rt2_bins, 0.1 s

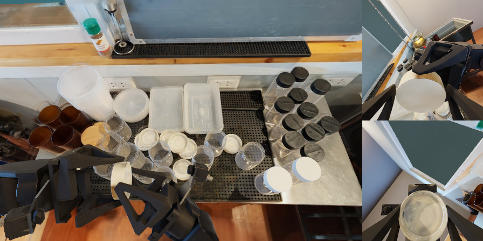R 460 -59 258, 47 76 45, 56 14 -82, 60. L 459 -45 261, 10 -99 -10, -82 -3 -57, 72. Camera 416 -168 576, 45 5 -89, 3 -100 -4

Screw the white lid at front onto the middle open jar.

0 128 128 128 128 128 128 137 128 128 128 128 128 128 137
